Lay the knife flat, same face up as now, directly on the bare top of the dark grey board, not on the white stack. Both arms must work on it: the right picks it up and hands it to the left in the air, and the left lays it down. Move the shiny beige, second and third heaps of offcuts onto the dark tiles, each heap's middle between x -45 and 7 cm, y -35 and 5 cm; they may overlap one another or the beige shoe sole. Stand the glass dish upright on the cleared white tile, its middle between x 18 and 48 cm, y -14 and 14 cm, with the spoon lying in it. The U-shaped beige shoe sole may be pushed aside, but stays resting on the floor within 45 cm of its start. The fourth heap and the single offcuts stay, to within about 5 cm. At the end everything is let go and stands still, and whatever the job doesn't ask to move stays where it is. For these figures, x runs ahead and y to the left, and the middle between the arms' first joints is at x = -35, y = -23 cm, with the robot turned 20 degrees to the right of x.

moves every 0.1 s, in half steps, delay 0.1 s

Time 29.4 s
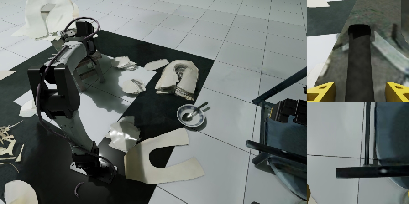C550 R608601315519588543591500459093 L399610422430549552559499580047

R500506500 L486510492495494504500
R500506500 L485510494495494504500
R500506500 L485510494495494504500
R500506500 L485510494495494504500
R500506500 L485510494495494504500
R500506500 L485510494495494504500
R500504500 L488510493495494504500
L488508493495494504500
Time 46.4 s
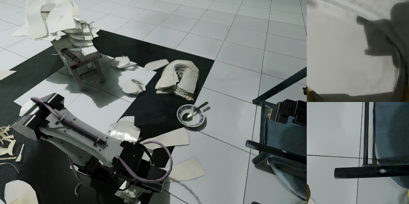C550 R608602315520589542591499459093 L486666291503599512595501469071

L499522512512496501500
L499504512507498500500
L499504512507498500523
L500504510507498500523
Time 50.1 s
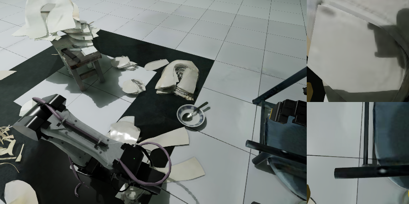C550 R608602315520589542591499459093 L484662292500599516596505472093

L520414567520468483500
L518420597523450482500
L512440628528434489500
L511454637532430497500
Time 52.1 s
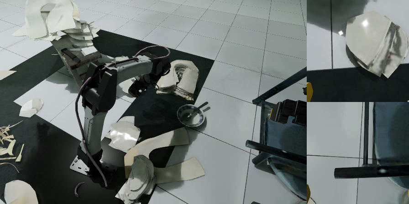C550 R608602315520589542591499459093 L477644402453576545553483583093

L485524531505498516500
L490518520502500514500
L490512513502500514500
L490510513500500513500
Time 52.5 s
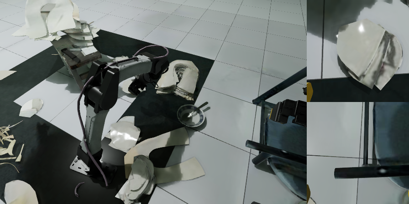C550 R608602315520589542591499459093 L476645406452574547551481584093

L490512513500500513500
L490512513502500511500
L492512511502500511500
L492512511500500513500
L490512510500500513500
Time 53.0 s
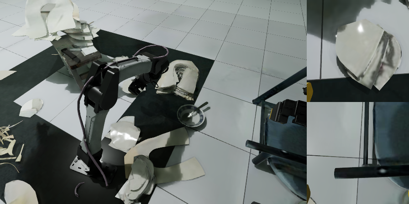C550 R608602315520589542591499459093 L476645406452574547552480583093

L490512510500500513500
L490512510500500513500
L490512510500500513500
L490512510500500513500
L491512508502500511500
L495506506501500508500
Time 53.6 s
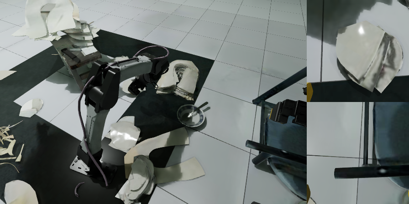C550 R608602315520589542591499459093 L476647407449572547553482583093

L496500502
hold
hold
hold
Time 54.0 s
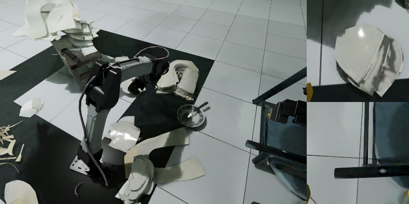C550 R608602315520589542591499459093 L475646407448571548553482583093

L488508506500500500500
L477512511502502497500
L465538517500504497500
L459552519497508498500
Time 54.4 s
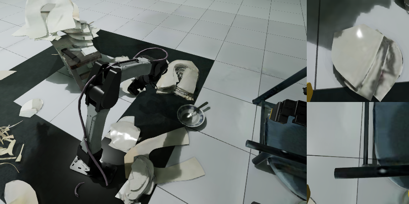C550 R608602315520589542591499459093 L474650410449570549553481583093

L467564518493510500500
L473576513488510503500
L486564509489508502500
L492560504489506502500
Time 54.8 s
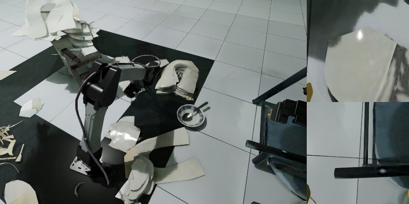C550 R608602315520589542591499459093 L467660414449570551554481582093

L494546501490504500500
L498532503492504497500
L500516503497502498500
L502504501500502497500
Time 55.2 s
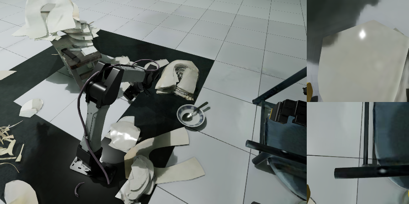C550 R608602315520589542591499459093 L466666416449570549556484581093

L504502498
L504502498
L502502497
L504502498
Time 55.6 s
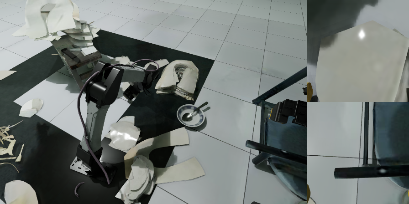C550 R608602315520589542591499459093 L466666416449570550556483581093

L502504497
L502502497
L502502497
L502502497
L502504497
L502502497
L502502497
L504502498
L504502498
L504502498
L504502498
L504502498
L504502498
L504502498
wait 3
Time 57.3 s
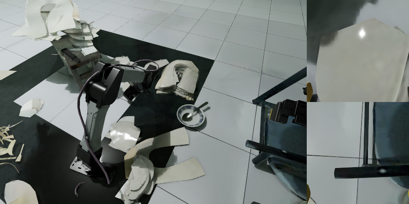C550 R608602315520589542591499459093 L466667416450571549556484581093

L500498500501500498495
L500496500500500500495
L500496500500500500490
L500494500500500500490
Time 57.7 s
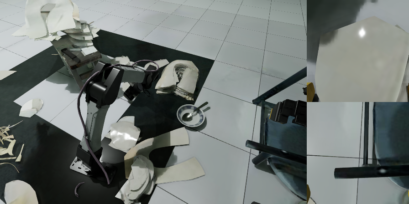C550 R608602315520589542591499459093 L466667416450571549556483581087

L500494500500500500490
L500494500500500500490
L500494500500500500490
L500494500500500500490
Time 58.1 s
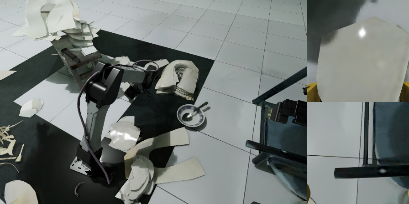C550 R608602315520589542591499459093 L466667416450571549556483581072

L500494500500500500490
L502494501501500498490
L502494501501500498495
L502494501501500498495
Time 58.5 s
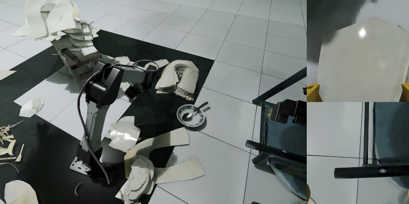C550 R608602315520589542591499459093 L466667416450571549556483581069

L505462506505500496495
L507428510509500494505
L508412513509500494500
L510402517512500494500
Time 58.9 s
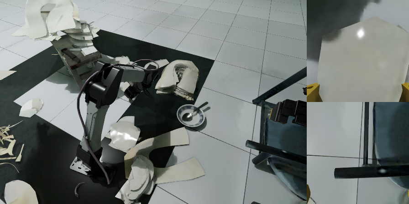C550 R608602315520589542591499459093 L465664414449572547557487581069

L509396519514500495500
L507396515511500496500
L506404512510500497500
L503410510510500497500
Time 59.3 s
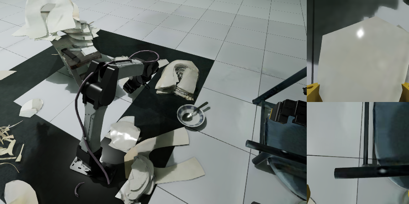C550 R608602315520589542591499459093 L466654415449572547556487581069

L503432510510500497500
L503448512511500496500
L503460512511500496500
L503464510510500497500
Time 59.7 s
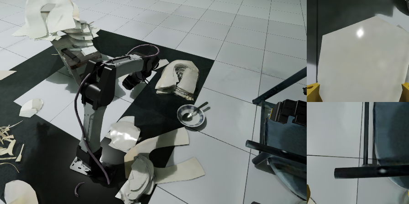C550 R608602315520589542591499459093 L466649415449572547556487581069

L503464510510500497500
L503464510510500497500
L503464510510500497500
L503464510510500497500
L503464510510500497500
L504464511510500497500
L503468510510500497500
L501476506507500498500
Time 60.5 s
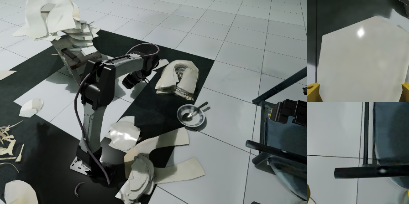C550 R608602315520589542591499459093 L466646415450572548556485581069

L499484504
L499488504
L499488504
L499488504
L499488504
L499488504
L499488504
L499488504
L499490504
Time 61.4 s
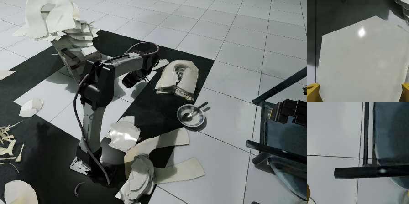C550 R608602315520589542591499459093 L466645416450572549557484581069

L499492504
L499496502
L499496502
L499496502
L511502488500512503500
L525506473500522503500
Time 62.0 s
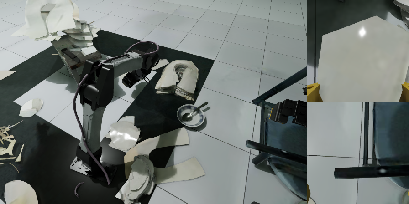C550 R608602315520589542591499459093 L467644416451571550557483581069

L534506451496542505500
L546508434492558507500
L553512425487574510500
L553516422486582512500
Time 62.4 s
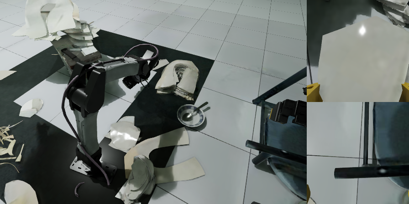C550 R608602315520589542591499459093 L471641411463568563570476567069

L550528422485588514500
L551538421484592515500
L549548424484594515500
L547554426484594515500
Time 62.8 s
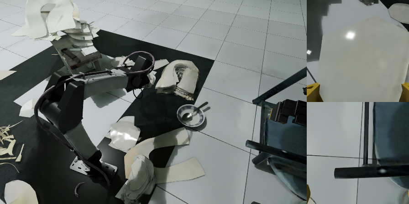C550 R608602315520589542591499459093 L478639400493567574593477529069

L550560425485596514500
L553564422486598512500
L553572422486600509500
L553576422487600508500
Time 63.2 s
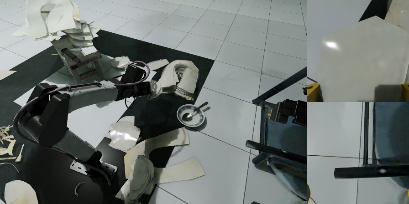C550 R608602315520589542591499459093 L483643392520568571598481491069

L552596419485600507500
L552614416481602506500
L548616418482596504500
L543614422483592503500
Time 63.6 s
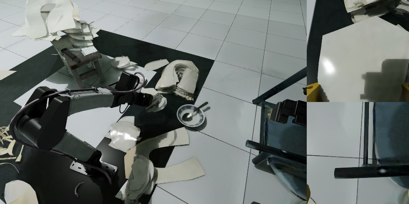C550 R608602315520589542591499459093 L490655383547572551582484446068

L531602431486574499500
L522586444487560498500
L514574453488540496500
L510566460488526496500
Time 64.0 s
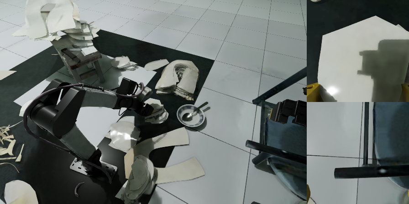C550 R608602315520589542591499459093 L493664379558573536565484426068

L513534470492518494500
L515506479493512492500
L513502482493510492526
L512502484493508492526
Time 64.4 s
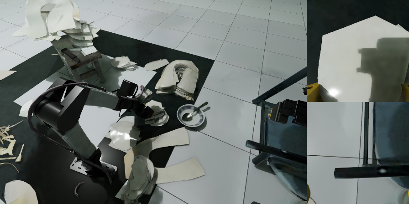C550 R608602315520589542591499459093 L494666378561572533560484422074

L512502484495508494514
L511504486495508494500
L511506486494508495500
L511506486494508495500
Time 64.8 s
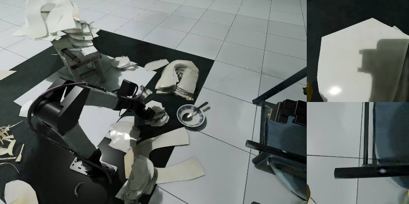C550 R608602315520589542591499459093 L495666378562572532559484421093

L510506487494506495500
L510506487494506495500
L510506487494506495500
L510506487494506495500
L510506487494506495500
L510506487494506495500
L508506489494506495500
L506508489495504496500
L503508492
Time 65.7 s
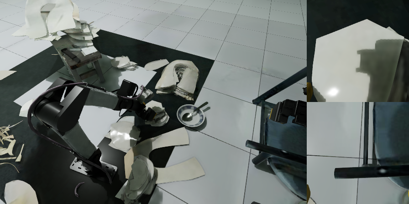C550 R608602315520589542591499459093 L496665377564571530557482420093

L502510494
L501510496
L499510494
L501510496
L501510496
L499510494
L499510494
L501510496
L501510496
L501510496
L499510494
L501510496
L499510494
L499510494
L499510494
L499510494
L491484496
L481458496498502499500
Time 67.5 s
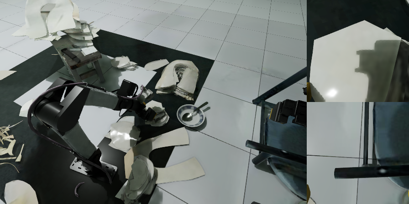C550 R608602315520589542591499459093 L496665376565571529557481420093

L479430492504500505500
L485406497514500511500
L516408475518506526495
L538422459519512539495
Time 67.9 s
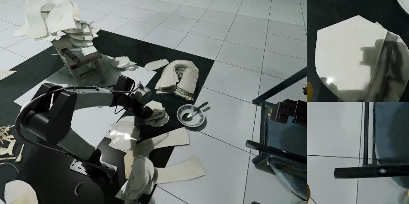C550 R608602315520589542591499459093 L492657372561575526558480421092

L566456442522520554490
L573480445526522562490
L578494448536522566490
L577500453544520565490
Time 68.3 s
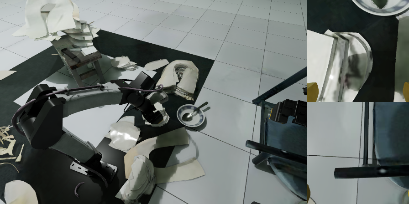C550 R608602315520589542591499459093 L506650357545587520543499410079

L580496459555520560490
L582492463562520554490
L585494469569522548490
L589498471573524546490
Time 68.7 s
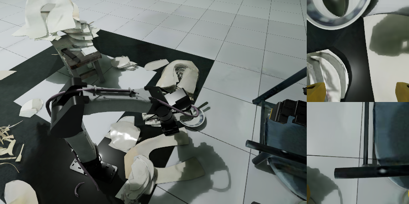C550 R608602315520589542591499459093 L522651344522592532518529406064

L591504478576522539490
L593510484578522533490
L577512507572514523490
L563512526567508517490
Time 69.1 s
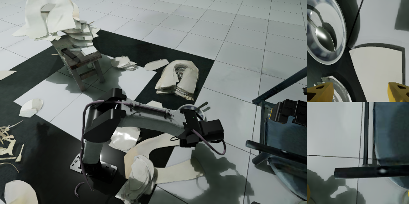C550 R608602315520589542591499459093 L541656335513579559492561421047

L530510547550502510491
L508512556537498507494
L494502542524496508500
L483508530519496511500
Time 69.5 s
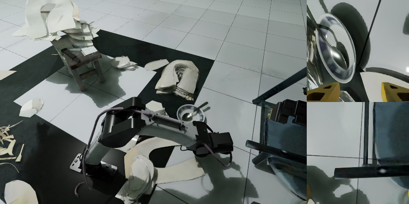C550 R608602315520589542591499459093 L547657339515569570491572431039

L481512523513496512500
L481510519512496511500
L481510519511496508500
L483510520511496508500
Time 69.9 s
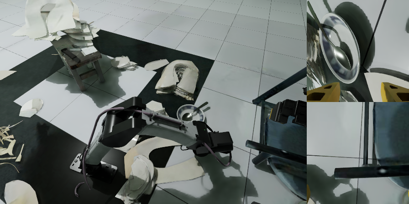C550 R608602315520589542591499459093 L547657340514568572490573433038

L481510519510496510500
L481510519511496508500
L483510517511496508500
L483510517511496508500
L483510517511496508500
L483510517511496508500
L483510517511496508500
L483510517511494508500
L483510517511494508500
L484510515508496509500
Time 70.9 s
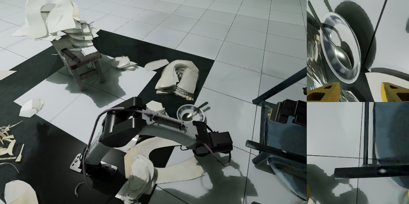C550 R608602315520589542591499459093 L547657341514567573489574434038

L485508514507496508500
L486508512507496508500
L486508512507496508500
L487508510507496508500
L487508510508496506500
L487508510506496505500
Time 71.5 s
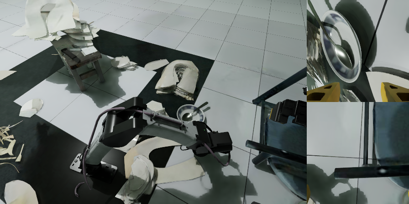C550 R608602315520589542591499459093 L546658341513567573489574434038

L487506510506496505500
L488506509506496505500
L488506509506496505500
L484528528508496509500
L481550546509494512500
L481564556508494513500
L484568555505496514500
